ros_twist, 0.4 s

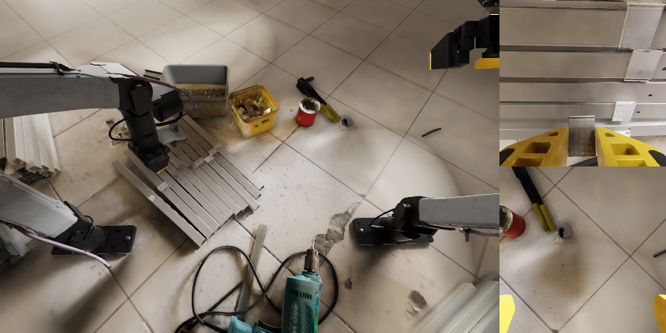R 272 -438 311, 49 1 -87, 2 -100 -1, 94. L 185 252 70, -18 16 -97, -68 -73 0, 17. Camera -82 -4 559, 47 -2 -88, -3 -100 1

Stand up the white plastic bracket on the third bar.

right_twist: {linear: {x: 0.000, y: 0.000, z: 0.000}, angular: {x: 0.00, y: 0.00, z: 0.00}}
right_gripper: {position: 0.094}
left_twist: {linear: {x: 0.020, y: 0.012, z: -0.017}, angular: {x: 0.24, y: 0.26, z: 0.00}}
left_gripper: {position: 0.000}
